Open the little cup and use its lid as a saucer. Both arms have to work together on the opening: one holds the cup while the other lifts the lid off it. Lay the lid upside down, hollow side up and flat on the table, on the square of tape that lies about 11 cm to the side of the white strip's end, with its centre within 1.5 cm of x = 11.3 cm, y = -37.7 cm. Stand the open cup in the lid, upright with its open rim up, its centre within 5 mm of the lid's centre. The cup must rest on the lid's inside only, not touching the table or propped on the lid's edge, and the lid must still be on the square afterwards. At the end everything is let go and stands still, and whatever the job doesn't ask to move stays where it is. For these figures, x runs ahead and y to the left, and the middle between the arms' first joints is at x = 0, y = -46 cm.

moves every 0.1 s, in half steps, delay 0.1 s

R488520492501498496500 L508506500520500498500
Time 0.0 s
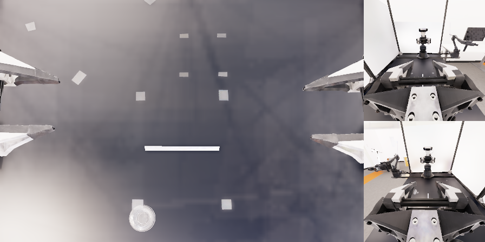C575 R541626290400498495495498600060 L464622292600496501501501400061

R474540484500498492500 L516510503541500496500
R457568470503494484500 L528518504568498496500
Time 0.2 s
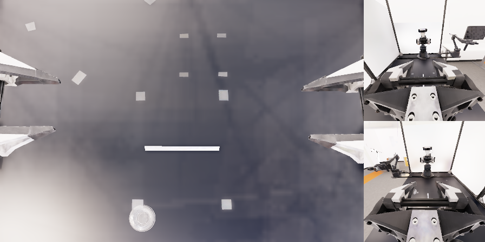C575 R540628290400499495495498600060 L464623292600495500500507400061

R446586458500492479500 L535524509584496492500
R439592459502492480500 L537526509588496491500
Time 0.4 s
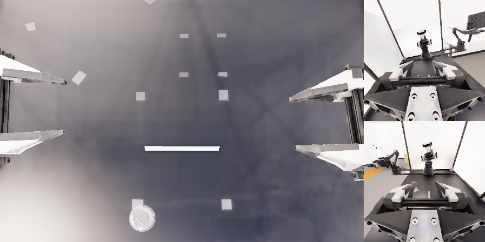C575 R536634287400504493493498600060 L466624291600493498500530405061

R438590458503492482500 L538526512589494489500
R436586457503492484500 L536526511591492490500
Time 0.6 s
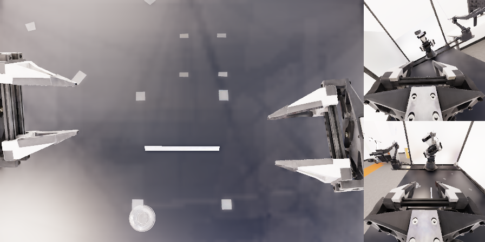C575 R531644284401512491490497600060 L470627290600491496502556417061

R432576456502492488500 L536528511589492489500
R430572454500490492500 L536524511586490491500
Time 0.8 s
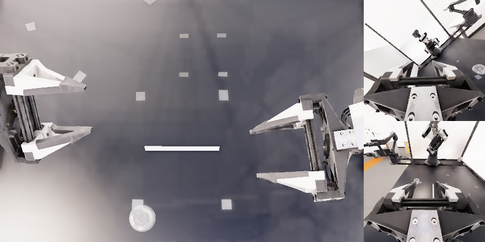C575 R526653281402519489488497599060 L473630289599489495505579438061

R430572454500490492500 L535524515587488489500
R429570453500490494500 L536520513587488489500
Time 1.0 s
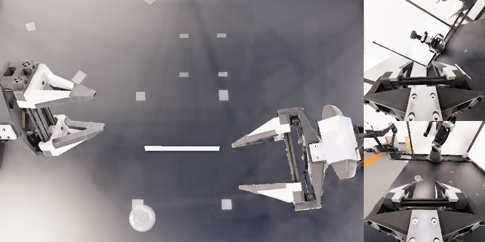C575 R520661277404523487486497599060 L476634289599489494508593464061

R429568453500490494500 L538514514586488486500
R427568453500490494500 L540510512586488484500
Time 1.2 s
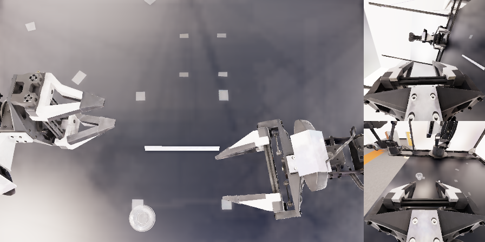C575 R514669274405527484483497599060 L479638289599488493511599493061

R425566452499488496500 L540512512586486484500
R424566454501488496500 L540512514586484484500
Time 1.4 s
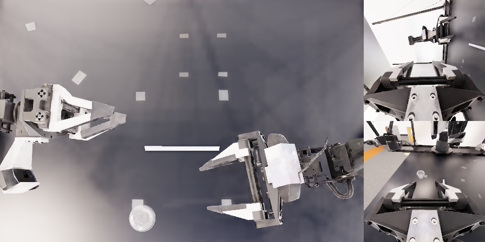C575 R508677270407531482480497598060 L483642289599487492515596522061

R425564452501488498500 L538512514586484486500
R437546460500490500500 L537512515586482484500
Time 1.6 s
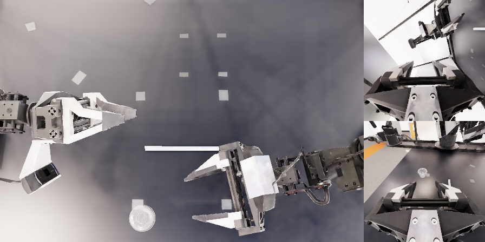C575 R502685267408534479477497597060 L486645289599485492517586549061

R450528466498492501500 L539512516586482484500
R470504476499496504500 L539510516586480484500
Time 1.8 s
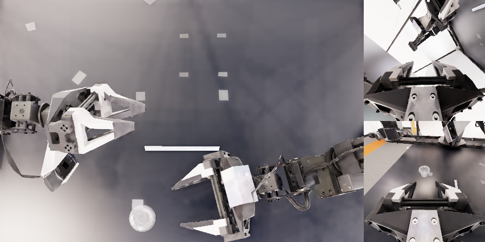C575 R497691264410536477474497597060 L490648290598484492517567572061

R483488487 L538512514586480484500
R489480488498498506500 L531508514571482486500
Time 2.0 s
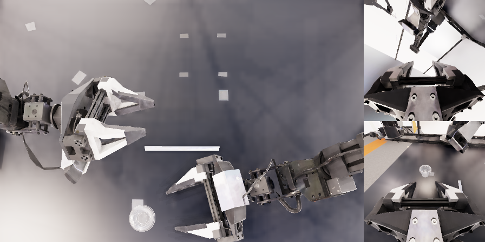C575 R495694262410536476474498596060 L494652291598482492514537592061

R490476491498498506500 L527502514558484486500
R492476491498498506500 L515496511533490489500
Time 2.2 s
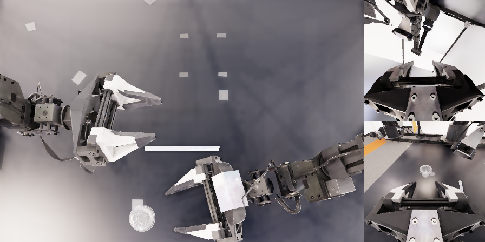C575 R495694262410536476474498596060 L496654292598481493511522597061

R492476493498498506500 L505488510512494493500
R492474493498498506500 L501484509504496495500
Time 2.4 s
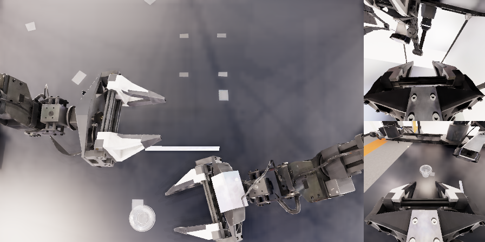C575 R495694262410536476473498596060 L498655293598480493510513599061

R492474493498500506500 L500484508
R491474495498500506500 L500484506
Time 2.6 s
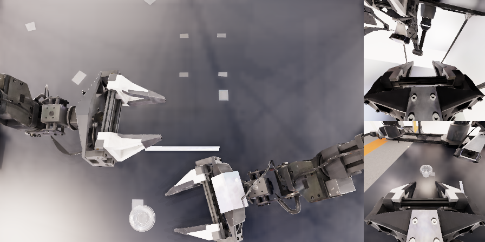C575 R495694262410537476473497596060 L498655293598480493509512599061

R492474493498500508500 L501484504
R492474493498498508500 L500484506
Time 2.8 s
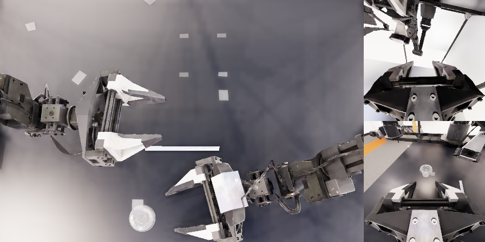C575 R495694262410537476473497596060 L498655293598480494509512599061

R492476493498498506500 L500482506
R492476493498500506500 L500484506
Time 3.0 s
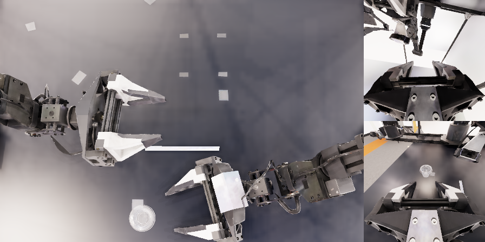C575 R495694262410536476473497596060 L498655293598480494509512599061

R491474495498500506500 L500484506
R492474493498500506500 L500484506
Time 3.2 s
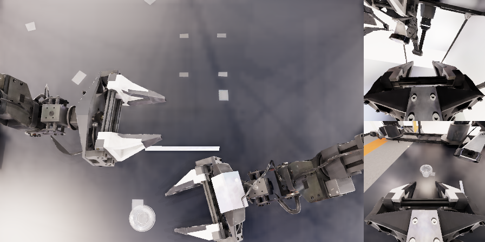C575 R495694262410537476473497596060 L498655293598480494509512599061

R492474493498500508500 L500482506
R492474493498498508500 L500484506
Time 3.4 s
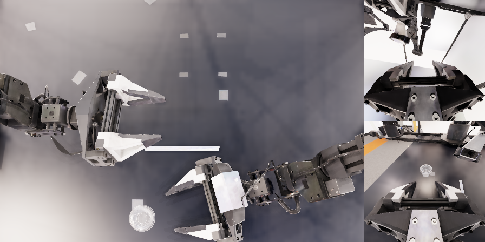C575 R495694262410537476473498596060 L498655293598480494509512599061

R492472491498498508500 L500484506
R492476493498498506500 L500482506
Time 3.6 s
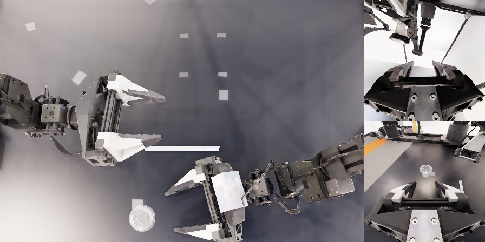C575 R495694262410536476473498596060 L498655293598480494509512599061

R492476493 L500482506
R491476495498500506500 L500484506
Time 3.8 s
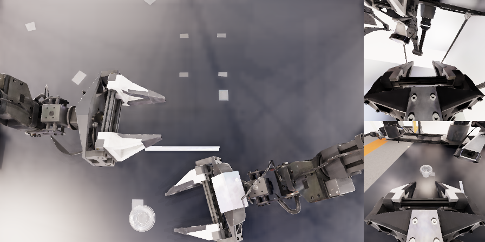C575 R495694262410536476473497596060 L498655293598480494509512599061

R491474495498500506500 L500484506
R493476496498500506500 L500482506
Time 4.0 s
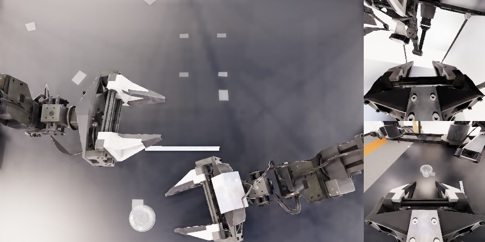C575 R495694262410537476473497596060 L498655293598480494509512599061

R491474495498500506500 L500484506
R493476496498500506500 L500484506
R491474495498500508500 L500482506
R492474493498500508500 L500482506
R492474493498500506500 L500484506
R492474493498498506500 L500482506
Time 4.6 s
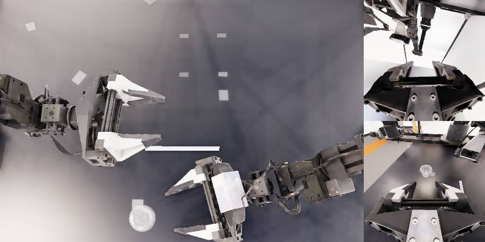C575 R495694262410536476473498596060 L498655293598480494509512599061

R494476494498498506500 L500482506
R492474493498498506500 L500482506
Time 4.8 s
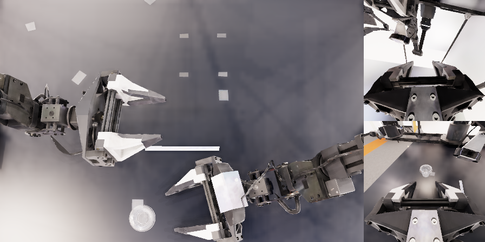C575 R495694262410537476473497596060 L498655293598480494509512599061

R491474495498500506500 L500482506
R491474495498500506500 L500482506
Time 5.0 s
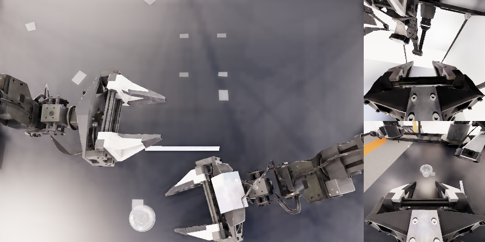C575 R495694262410537476473497596060 L498655293598480494509512599061

R491474495498500508500 L500484506
R491474495498500508500 L500484506
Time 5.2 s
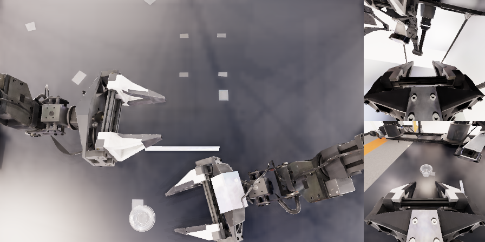C575 R495694262410537476473497596060 L498655293598480494509512599061

R468482495498500508500 L500484506
R444488493498500506500 L500482506
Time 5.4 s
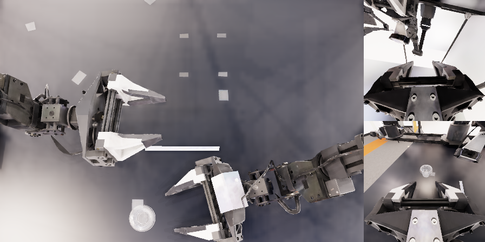C575 R495694262410536476473497596060 L498655293598480494509512599061

R433492492 L500484506
R433492494498500506500 L500484506
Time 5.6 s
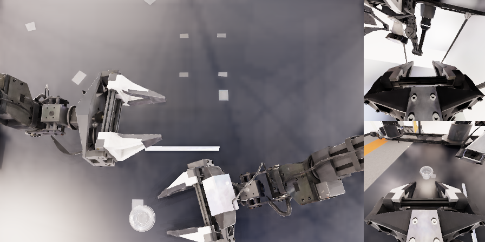C575 R491695261410536475472497596060 L498655293598480494509512599061

R444490493498500506500 L500484506
R452488492498500506500 L500484506
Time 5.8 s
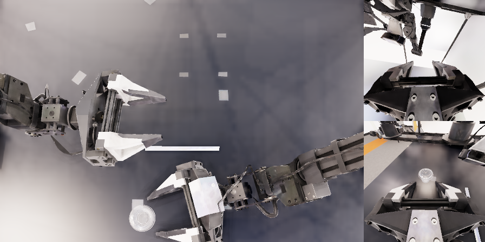C575 R486697260410537475472497596060 L498655293598480494509512599061

R468482495496500507500 L499484504
R482480499496502505500 L500484506
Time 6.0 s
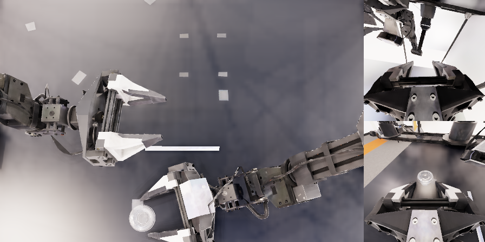C575 R482698260410536475472497596060 L498655293598480494509512599061

R490482499 L498486506
R492480500 L498486506
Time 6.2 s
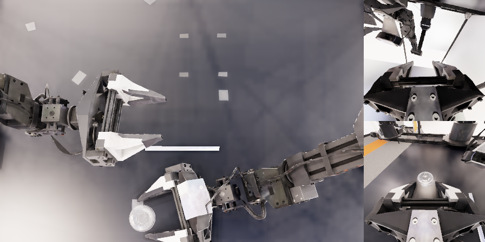C575 R482698260410536475472497596060 L498655293598480494509512599061

R492480500 L498486506
R494480498 L500484506
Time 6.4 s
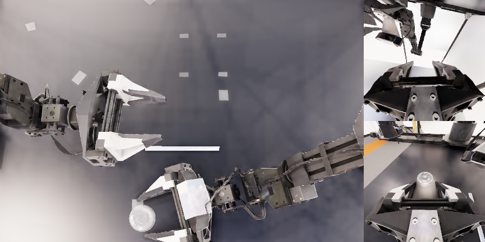C575 R481698260410536475473498596060 L498655293598480494509512599061

R492478498 L500484506
R492478500 L498484506
R492478498 L500484506
R494480500 L500484506
R494480500 L498484506
R494480498 L500484506
R494478498 L500484506
R494482498 L498484506
R494480498 L498486506
R494480498 L500484506
R494482500 L500484506
R494482500 L500484506
R494480500 L498486506
R494480498 L500484506
R494480498 L500486506
R494482498 L498486506
R494482498 L498486506
R494480500 L499488504
R494480498 L499488504
R496482499 L499488504
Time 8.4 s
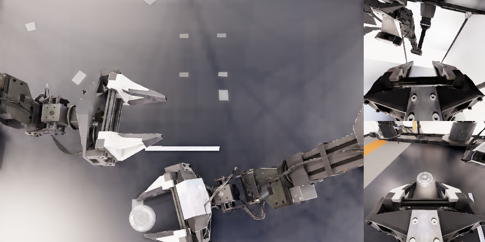C575 R481698260410536475473498596060 L498655293598480494509512599061

R496484499499500504460 L498488506
R496484499499500504460 L499488504
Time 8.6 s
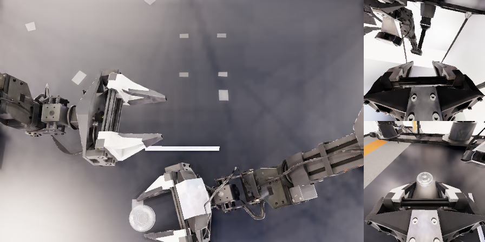C575 R481698260410536475473498596054 L498655293598480494509512599061

R497484497499498504460 L499488504
R496484499499500504470 L499488504
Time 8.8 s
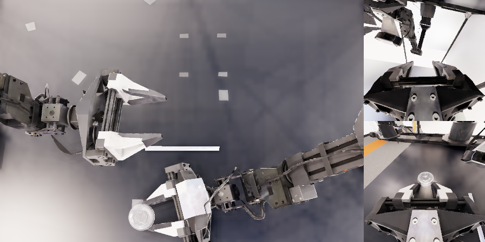C575 R481698260410536475473498596031 L498655293598480494509512599061

R496484501499500504470 L499488504
R496484499499500504470 L499488504
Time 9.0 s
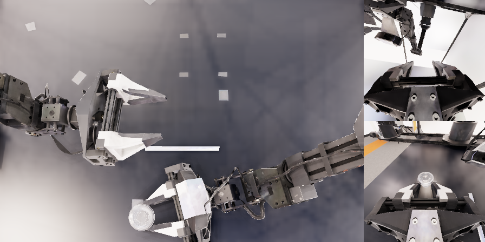C575 R481698260410536475473498596031 L498655293598480494509512599061

R496484499 L499488504
R496484499 L499488504
R496484499 L499488504
R494482498 L499488504
R496486499 L499488504
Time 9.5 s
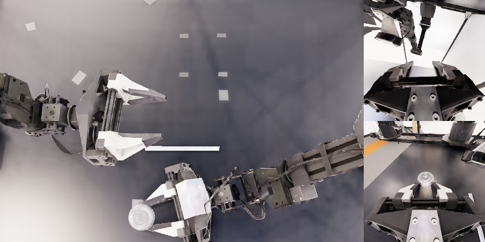C575 R481697260410536475473498596031 L498655293598480494509512599061

R496488499 L499488504
R508480502 L499490504
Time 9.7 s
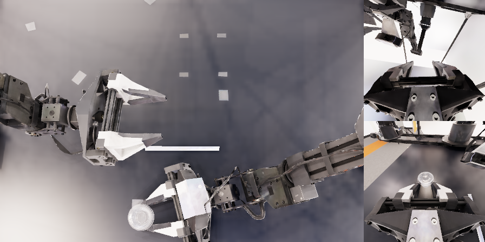C575 R481697260410535475473498596031 L498655293598480494509512599061

R517470505 L499488504
R547454518 L499488504
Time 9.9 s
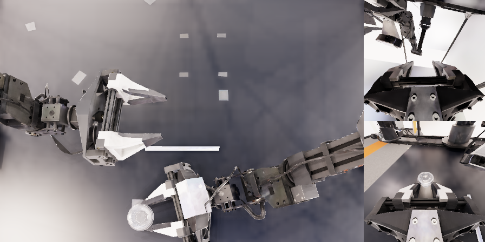C575 R482694260409534475473498596031 L498655293598480494509512599061

R572444532498504499490 L499488504
R588440554496512501490 L499488504
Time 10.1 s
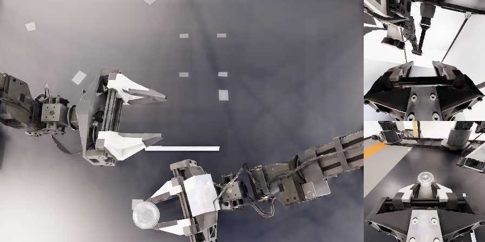C575 R485690261409534475473498596031 L498655293598480494509512599061

R597448567493518502490 L499490504
R589454577491522503490 L499488504
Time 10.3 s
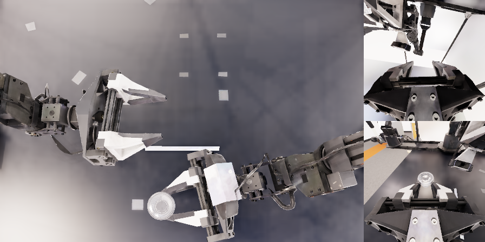C575 R495683267408532479478500597031 L498655293598480494509512599061

R577456582491524503490 L499488504
R550450584491524503490 L499488504
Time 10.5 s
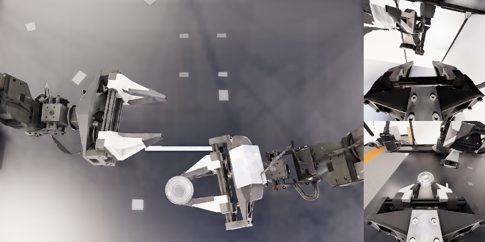C575 R500679272406530483483502598031 L498655293598480494509512599061

R529446584491522501490 L499488504
R512444583492520500490 L499490504
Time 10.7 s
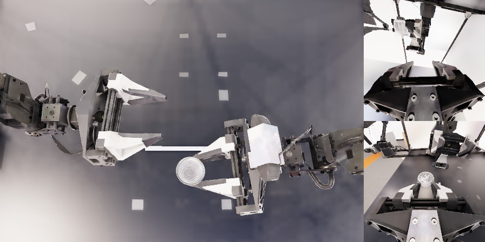C575 R503673279404527489490505599031 L498655293598480494509512599061

R506442583492520500490 L499492504
R499446573494518500490 L499494502
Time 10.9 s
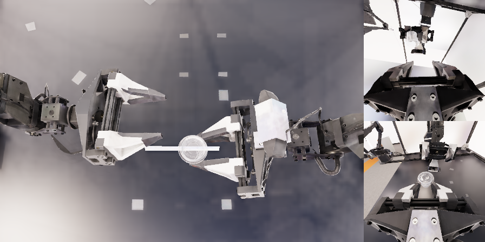C575 R504666287403526495496508600031 L498654294598479494509512599061

R492452560494514500490 L499494502
R491474535496508499490 L499496502
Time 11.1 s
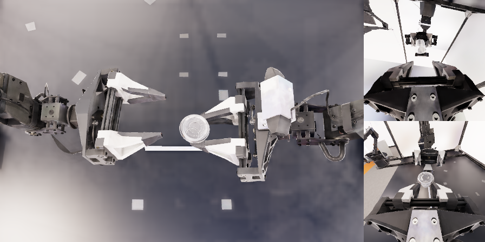C575 R504661293403525499502510599031 L498654294598479494509512599061

R495492515 L499496502
R497506503 L499494502
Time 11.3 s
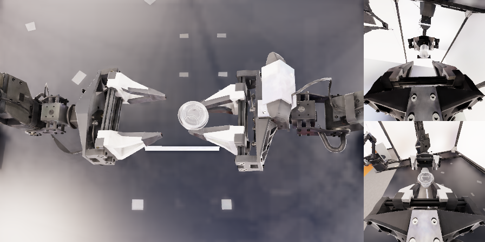C575 R504658297403525502505511599031 L498654294598479494509512599061

R496508499 L499496502
R496508499 L499496502
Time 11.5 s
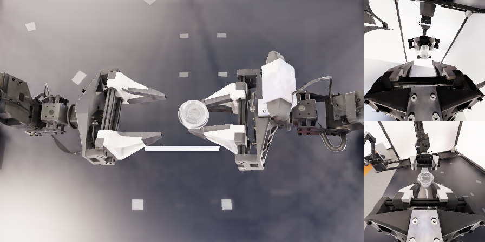C575 R504658297403525502505511599031 L498654294598479494509512599061

R494506498 L499496502
R496508499 L499496502
R497508497 L499494502
R497506497 L499496502
R496510499 L499496502
R496508499 L499496502
R496510499
R496508499 L499496502
R496508499 L500496500
R497506497 L500496500
R497508497
R496508499
R496506499
R496508499
R496508499
R497508497
R496508499
R496508499
R496508499
R496508499
R496508499 L516502501
R496508499 L532504504
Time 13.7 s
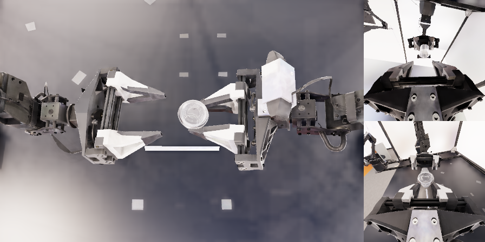C575 R504657297403525502505511599031 L498653294597478494508511599061

R496508499 L548510500
R498510499 L557514499
